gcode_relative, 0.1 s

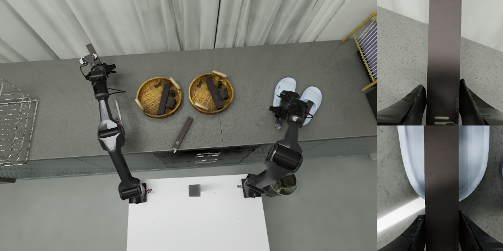R 327 -461 43, 21 -10 -97, -40 -91 0, 27. L 616 446 129, 70 30 -65, 40 -92 1, 27. Camera -43 -8 1017, 33 2 -94, -5 -100 -3

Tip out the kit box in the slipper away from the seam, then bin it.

T1 G91 G1 X-7.0 Y5.3 Z13.9 A-1.0 B-2.2 C0.3 S24.6
T2 G91 G1 X0.0 Y0.0 Z0.0 A0.0 B0.0 C0.0 S25.3
